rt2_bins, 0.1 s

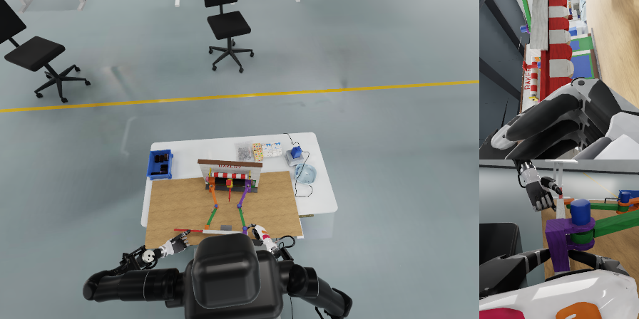R 215 -54 159, 8 96 -26, 100 -7 6, 17, tips -24 124 188, -26 164 194, -32 130 140, -50 131 137, -69 135 136. L 245 237 108, 66 -74 13, 21 2 -98, 39, tips 25 118 191, 27 176 196, 33 132 138, 50 134 137, 68 137 134. Camera 8 -25 1314, 49 -1 -87, -2 -100 0

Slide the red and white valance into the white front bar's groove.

0 128 128 128 128 128 128 255 128 128 128 128 128 128 128 128 128 128 128 128 128 128 128 127 124 128 128 128 128 255 128 128 128 128 128 128 128 128 128 128 128 128 128 128 128
